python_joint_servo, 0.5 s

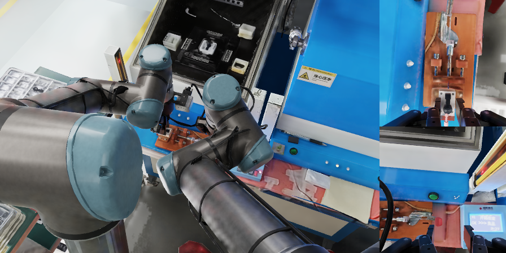R joints -42 -103 -113 -45 79 -137, 510 44 118, 26 0 -97, 7 -100 2, 47. L joints -77 -105 -117 -48 90 -82, 517 230 52, 0 0 -100, -100 -9 0, 25. Camera 15 -50 937, 51 20 -84, 36 -93 0
right.servo_j([-0.729, -1.796, -1.965, -0.777, 1.377, -2.383])
right.gripper.move(0.047)
left.servo_j([-1.348, -1.831, -2.049, -0.830, 1.569, -1.431])
left.gripper.move(0.025)

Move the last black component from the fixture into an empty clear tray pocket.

right.servo_j([-0.728, -1.788, -1.968, -0.780, 1.375, -2.381])
left.servo_j([-1.349, -1.833, -2.051, -0.829, 1.569, -1.433])
left.gripper.move(0.022)
